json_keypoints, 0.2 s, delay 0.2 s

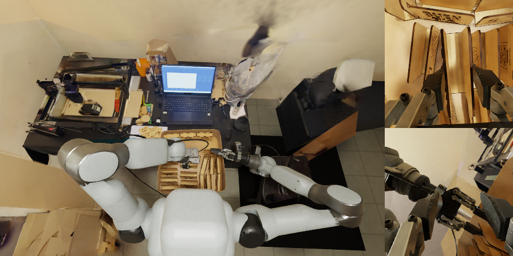R 331 -99 250, 18 98 10, 47 0 -88, 51. L 280 22 139, 1 -18 -98, -100 0 -1, 29. Camera 71 13 1158, 39 0 -92, 3 -100 2
{"right": {"points": [309.4, -216.9, 238.3, 314.3, -99.4, 281.0, 347.7, -99.4, 218.8]}, "left": {"points": [278.9, 43.1, 256.8, 255.4, 21.9, 138.5, 304.1, 21.7, 139.0]}}

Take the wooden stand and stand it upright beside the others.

{"right": {"points": [309.3, -216.9, 238.2, 313.9, -99.4, 281.8, 348.0, -99.4, 217.9]}, "left": {"points": [277.5, 43.3, 230.1, 258.2, 22.1, 112.0, 296.7, 21.9, 112.0]}}
